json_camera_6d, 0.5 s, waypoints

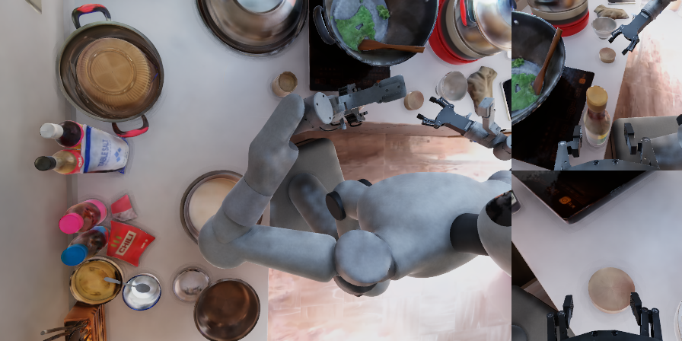R 588 -211 968, -74 -55 38, 62 -78 9, 69. L 259 -171 714, 66 -26 71, 31 95 7, 53. Camera 898, 20 6 -98
{"right": {"position": [0.588, -0.211, 0.968], "rotation": [-0.252, -0.302, -0.919, 0.619, -0.781, 0.087], "gripper": 0.069}, "left": {"position": [0.259, -0.171, 0.714], "rotation": [0.687, -0.173, -0.706, 0.309, 0.949, 0.068], "gripper": 0.053}}

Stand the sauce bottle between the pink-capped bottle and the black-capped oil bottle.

{"right": {"position": [0.604, -0.209, 0.983], "rotation": [-0.265, -0.367, -0.892, 0.679, -0.728, 0.098], "gripper": 0.070}, "left": {"position": [0.274, -0.179, 0.700], "rotation": [0.763, -0.139, -0.631, 0.268, 0.957, 0.113], "gripper": 0.052}}
